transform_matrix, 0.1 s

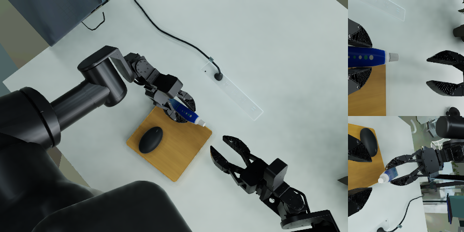R 320 48 178, -3 93 -37, 99 -2 -14, 45. L 318 189 139, 23 -66 -72, -97 -23 -9, 35. Camera 142 43 957, 16 20 -97, 77 -64 0
right matrix: 0.136 0.990 -0.029 0.320 0.369 -0.024 0.929 0.048 0.919 -0.137 -0.369 0.178; gripper: 0.045
left matrix: 0.108 -0.968 0.226 0.318 -0.716 -0.234 -0.658 0.189 0.690 -0.090 -0.718 0.139; gripper: 0.035

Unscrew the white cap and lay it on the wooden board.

right matrix: 0.152 0.988 -0.035 0.317 0.366 -0.023 0.930 0.049 0.918 -0.154 -0.365 0.174; gripper: 0.044
left matrix: 0.074 -0.974 0.213 0.314 -0.710 -0.201 -0.675 0.174 0.701 -0.101 -0.706 0.139; gripper: 0.000
